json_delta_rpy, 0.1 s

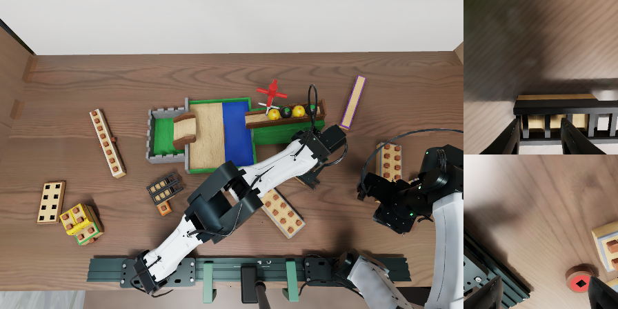R 150 -330 145, 0 0 -100, 81 -59 0, 57. L 293 -157 38, 14 -12 -98, -65 -76 0, 29. Camera 60 37 806, 34 2 -94, 0 -100 -2

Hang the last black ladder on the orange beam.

{"right": {"grip": 0.64}, "left": {"grip": 0.31}}
